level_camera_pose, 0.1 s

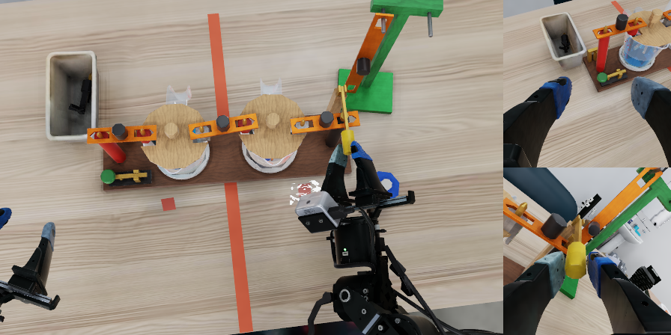R 129 674 193, -6 -1 100, 70 -71 3, 16. L -270 625 89, 29 40 87, 95 -1 -31, 49. Camera 817, 0 97 25, 100 0 0
R532669298494499600570429503016 L433656272529540587595499469049

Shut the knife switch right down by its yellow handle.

R532670299495492600571429498000 L433656272529540587595499469050
